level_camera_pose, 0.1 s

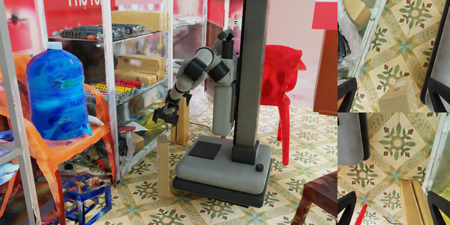R 75 661 1968, 0 100 -2, -93 0 36, 89. L -23 674 1665, -11 82 57, 98 20 -9, 89. Camera 1071, 0 34 94, 100 0 0
R519665742500600498407500536089 L494668666489582557598520491089

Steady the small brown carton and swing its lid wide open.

L493671654477587543597523506089
